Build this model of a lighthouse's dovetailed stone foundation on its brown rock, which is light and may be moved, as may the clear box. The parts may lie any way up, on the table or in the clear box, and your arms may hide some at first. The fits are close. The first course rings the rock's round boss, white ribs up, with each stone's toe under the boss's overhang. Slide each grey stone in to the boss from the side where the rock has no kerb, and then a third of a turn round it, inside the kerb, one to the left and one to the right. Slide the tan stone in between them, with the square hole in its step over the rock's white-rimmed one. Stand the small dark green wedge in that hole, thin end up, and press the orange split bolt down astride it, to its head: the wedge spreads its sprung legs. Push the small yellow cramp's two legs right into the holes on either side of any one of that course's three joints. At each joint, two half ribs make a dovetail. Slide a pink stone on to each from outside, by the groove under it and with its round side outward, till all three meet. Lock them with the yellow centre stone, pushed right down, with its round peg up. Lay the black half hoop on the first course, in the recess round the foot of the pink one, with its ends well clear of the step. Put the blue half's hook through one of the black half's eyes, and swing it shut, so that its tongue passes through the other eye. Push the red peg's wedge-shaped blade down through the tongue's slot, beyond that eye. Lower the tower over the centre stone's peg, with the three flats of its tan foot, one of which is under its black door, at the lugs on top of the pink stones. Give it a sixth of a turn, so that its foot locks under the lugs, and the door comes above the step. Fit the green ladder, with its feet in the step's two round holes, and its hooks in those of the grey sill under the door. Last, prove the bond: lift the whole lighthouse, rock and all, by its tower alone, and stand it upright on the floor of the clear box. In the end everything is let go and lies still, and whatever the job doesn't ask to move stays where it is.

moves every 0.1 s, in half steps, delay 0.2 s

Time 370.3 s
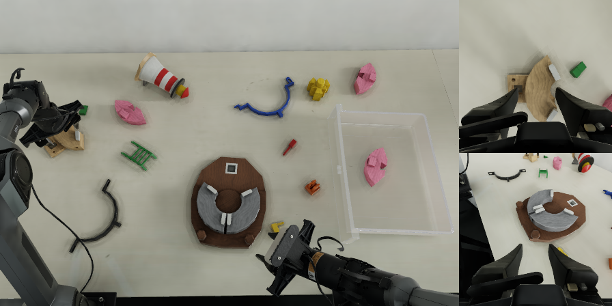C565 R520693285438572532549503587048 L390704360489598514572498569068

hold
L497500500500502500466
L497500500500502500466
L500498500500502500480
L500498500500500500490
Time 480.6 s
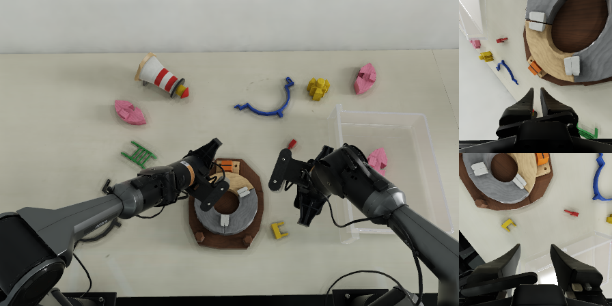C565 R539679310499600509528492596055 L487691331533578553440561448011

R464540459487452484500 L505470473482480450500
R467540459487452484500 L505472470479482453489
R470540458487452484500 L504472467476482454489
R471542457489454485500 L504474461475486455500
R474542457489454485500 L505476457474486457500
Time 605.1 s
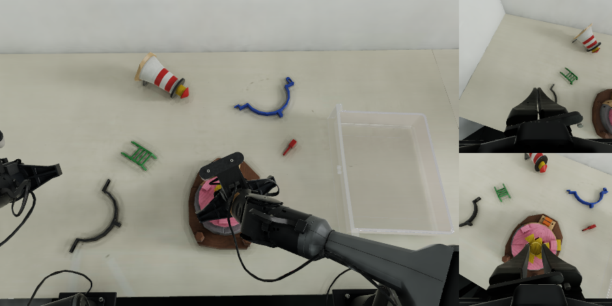C565 R499675310473586543587503548022 L406652312485583554596499528000

R496496505
R497496503
R497498503
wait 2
R497504500502500501490
R497508500
R499512502503500503490
R501518498
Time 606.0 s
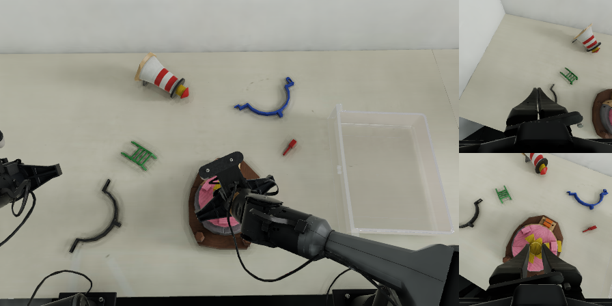C565 R498674311472585544587504549022 L406652312485583554596499528000

R504520498
R504520498
R503518497
R504516498
R505514497
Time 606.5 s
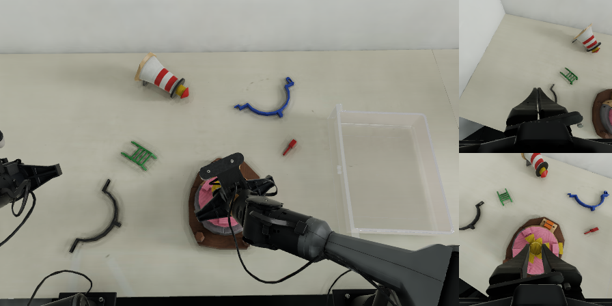C565 R498675311470584546587505549022 L406652312485583554596499528000

R505514497
R505512497
R505512497
R504510498
R503508497
R501504498
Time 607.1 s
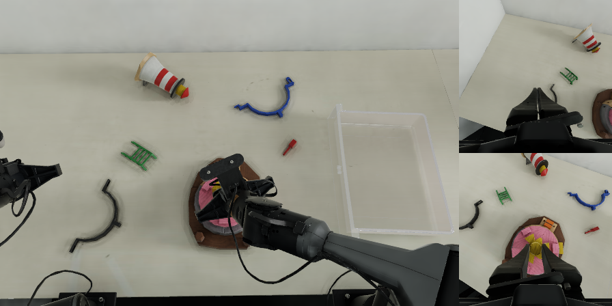C565 R499677311471585545587504549022 L406652312485583554596499528000

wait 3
R500502500
R500506500
R498508499
R498508499
R498508499
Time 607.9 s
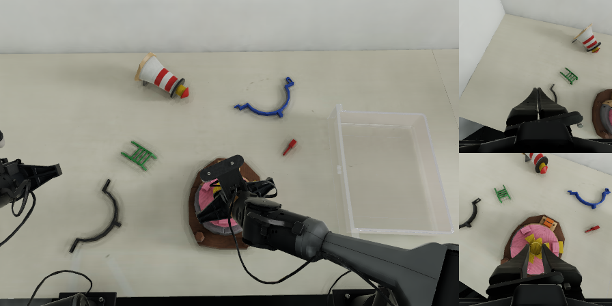C565 R499678311472585545587503549022 L406652312485583554596499528000

R498508499
R500508500
R499508502
R500506500
hold
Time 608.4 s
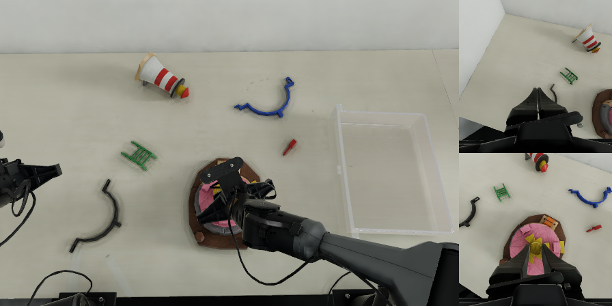C565 R499679311471585545587504549022 L406652312485583554596499528000

hold
hold
hold
R500512500
R500522500
R500530500
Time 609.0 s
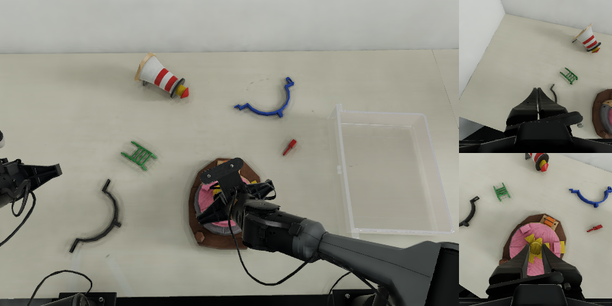C565 R499680311471585545587504549022 L406652312485583554596499528000

R499528502498502499490
R499518502
R500518500
R500524500
R500528500
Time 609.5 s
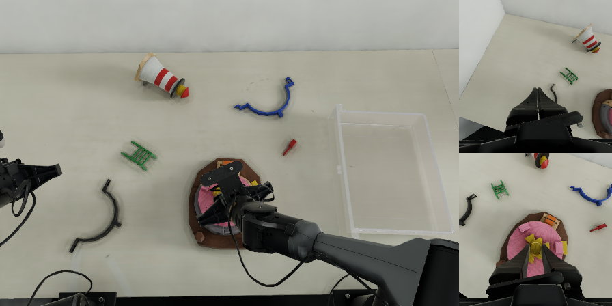C565 R499683311472584545587503549022 L406652312485583554596499528000

R500532497
R500536497
R500538497
R500536497
R500534497494500498490
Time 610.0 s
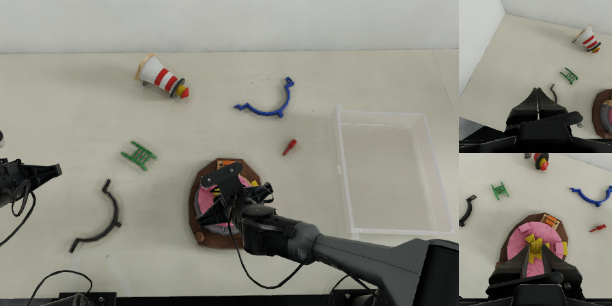C565 R498684311471583547587503549022 L406652312485583554596499528000

R503520497
R501508498
R501506498
R501506498
R501504498
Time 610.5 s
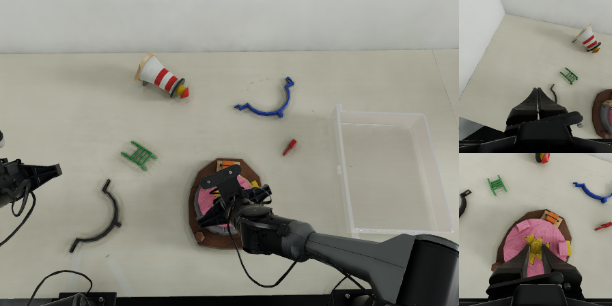C565 R498688311472585545587503549022 L406652312485583554596499528000

R501504498
R501504498
R501504498
R501504498
R501504498
R500504497
R501504498
R501500498 L510504501495510503500
R500496500 L520508504488520505500
R500496500500500500514 L530520505480532512514
R502496501500500500509 L533532504474538515506
R502496501 L536542501473540516500
R502492504 L534546500472540518500
R505478497 L534546497472542518508
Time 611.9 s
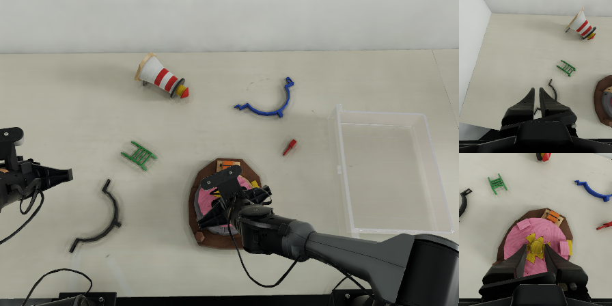C565 R498689310471585544587504549031 L413655313490587548599507508003

R510464488 L534548495470542519509
R516454500503504497500 L532550490472542521508
R518450516504508493500 L530550489473542519500
R518458544502510488500 L530552486472542521505
R518462568500512484500 L529552485472542521500
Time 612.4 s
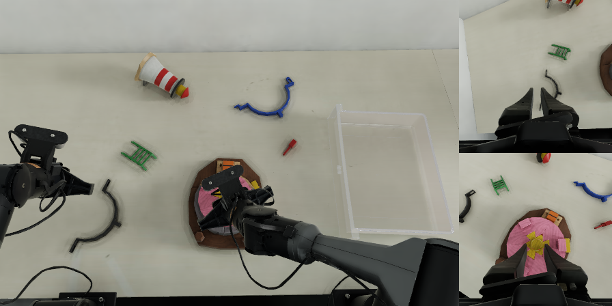C565 R499685309472586544587503549031 L420663312491593536596518477014

R524472583497512482500 L524548484473538519505
R528482587496510480500 L520544483477534517500
R529486580494510482500 L517538483479530516500
R532490580490508484500 L514536483480528514500
R535492580489506485500 L513536482479528516500
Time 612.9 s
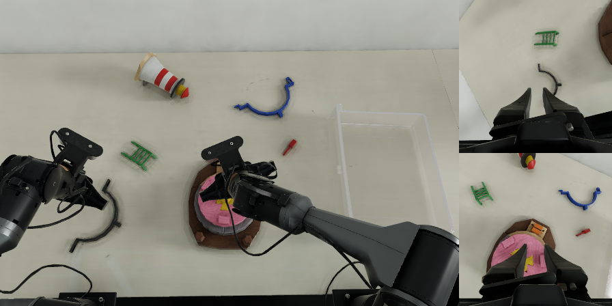C565 R504681327486589543591494542031 L427670310488596526582524449020

R536494581488504487500 L513536482480528517500
R539496578486504488500 L511536481480530517507
R541498575485502490500 L511536481480530517507
R544500572485500490500 L511536481480530517500
R548502570485498493500 L510534479480530517500
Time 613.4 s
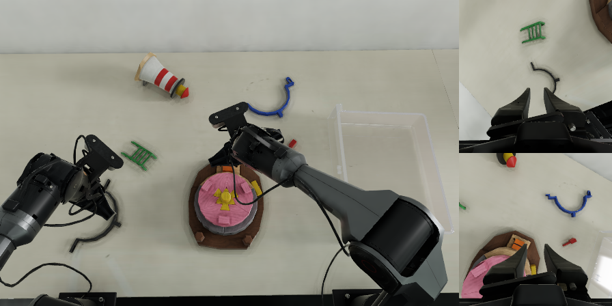C565 R510683342494593536591491540031 L430675308485597521570525433026

R549504568484498494500 L508534478480530517500
R551504567484498497500 L508532478480528517500
R552506563483496499500 L508532478482530518500
R554508560483494501500 L505532478482530518500
R556508558485492503500 L505532478482530518500
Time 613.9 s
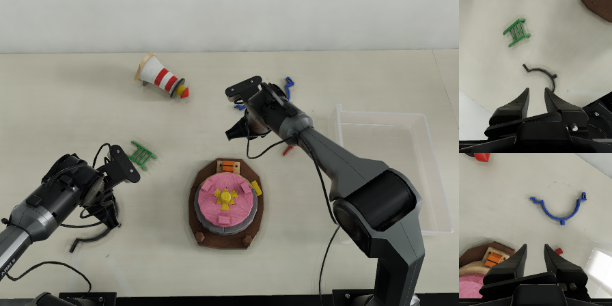C565 R519686357496597525590492542031 L433679305480597516552525418027

R558510555486490504500 L504532477482530518500
R559512551485490505500 L504532477482530518500
R555510544486490507500 L501530477482528518500
R551516533486490507500 L502532476481534523500
R547520525486490507500 L502532476479538524500
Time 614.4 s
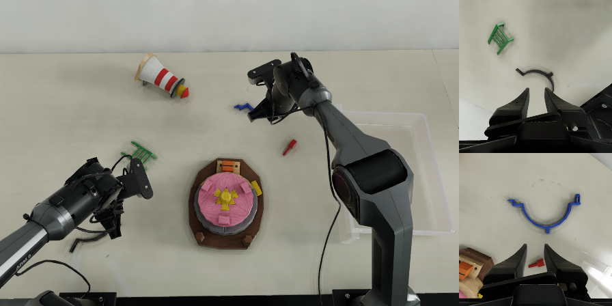C565 R532692370493599515588500547031 L436684303474596513532522408027

R531512513490494505500 L500526479483528520500
R515498505493496502500 L497526479483530520500
R501486498 L498530477482534521500
R496482499 L498534475481540526500
R496482499 L499534473479542527500
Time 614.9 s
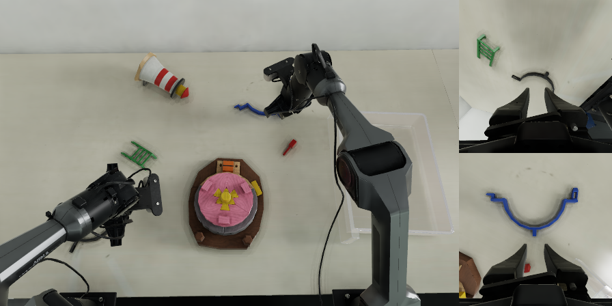C565 R538697373490599508586505550031 L438688300466593512508516402027

R496482499 L496526480485530521500
R497486497 L493524484486528520500
R498490499 L493522484487526518500
R498492499 L493524484487528518500
R499494502 L493518486488520514500
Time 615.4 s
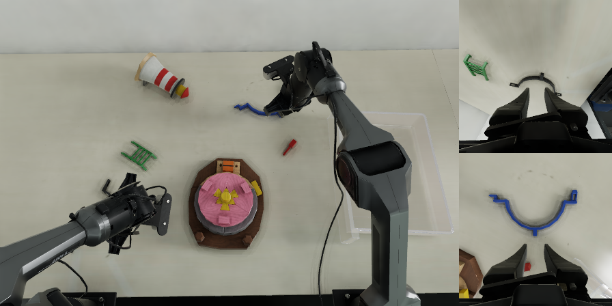C565 R538696373490599507586505550031 L438692297458590513484507401027

R499494502 L491520489490516512500
R499496502 L489522491490516512500
L488524490491518513500
L488522490492514512500
L489516491494510508500
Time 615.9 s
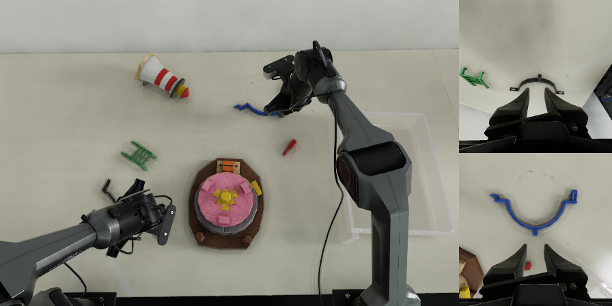C565 R538695373489599507586505551031 L438694296454588514473501404027

L491510492495506506500
L491508492495504506500
L491508492495504506500
L491508492495502506500
L491506492496502505500
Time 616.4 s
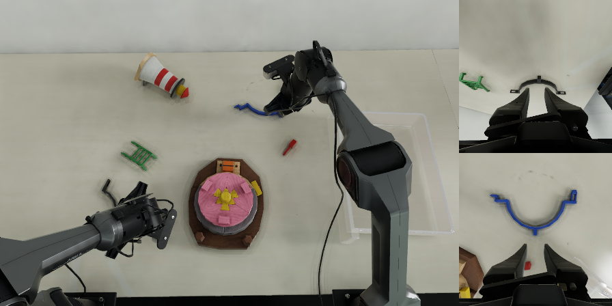C565 R538695373489599508586505551031 L438696295453587515470500405027

L494504495
L497502497
hold
hold
hold
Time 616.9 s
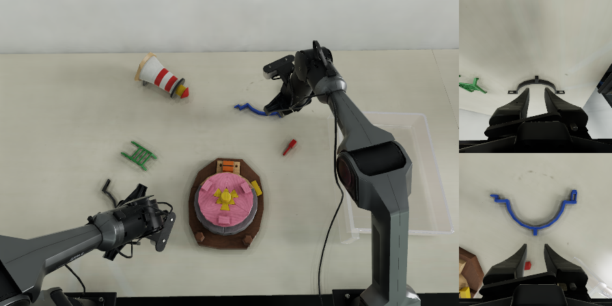C565 R538695373489599508586505551031 L437696295452587514469498405027

R495516506 L494522500
R490528512 L490540502
R490530512 L492540503
R492538509 L492534506
R492538509 L491528508504494498500
R494534510 L488526508503494500500
R497530510 L488522505
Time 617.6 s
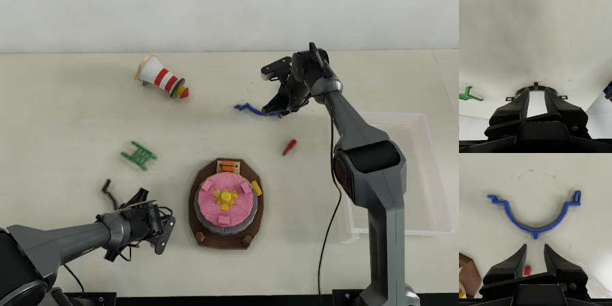C565 R537699374490599507586506551031 L435703295451586514466496406027

R497528510 L488518505
R498528509 L490518505
R498524506 L493512505
R498526506 L495506503
R499528504 L496502502
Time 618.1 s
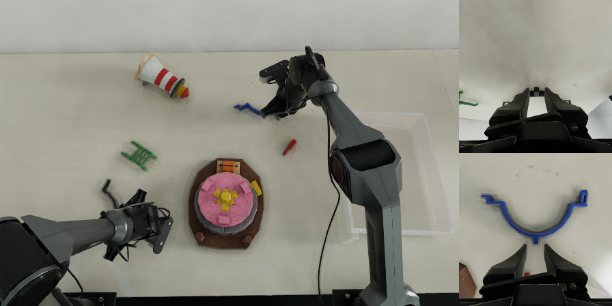C565 R536703375490599507586505551031 L433707296451586514467496406027

R499528504
R499524502
R500520500
R500516500
R500516500
